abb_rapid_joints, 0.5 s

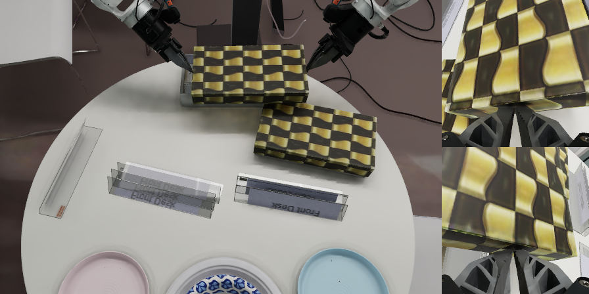R joints 24 -5 -66 -121 14 -5 10, 340 -160 111, 43 64 -64, 85 -3 53, 0. L joints 55 -12 -27 -117 -18 6 -34, 353 138 123, 28 -62 -73, -93 4 -38, 0. Camera 964 -94 803, -50 1 -87, 2 100 0
T_ROB_R: MoveAbsJ [23.7,-5.5,-65.8,-121.2,14.0,-4.9,9.6], vmax, fine, tool0;
T_ROB_R: g_MoveTo 0.0;
T_ROB_L: MoveAbsJ [54.8,-12.4,-27.3,-117.1,-18.4,6.1,-34.3], vmax, fine, tool0;
T_ROB_L: g_MoveTo 0.0;

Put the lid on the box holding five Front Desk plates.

T_ROB_R: MoveAbsJ [25.4,9.0,-64.3,-122.3,6.4,-8.8,19.8], vmax, fine, tool0;
T_ROB_L: MoveAbsJ [56.0,-12.8,-26.3,-123.4,-17.6,11.7,-31.4], vmax, fine, tool0;
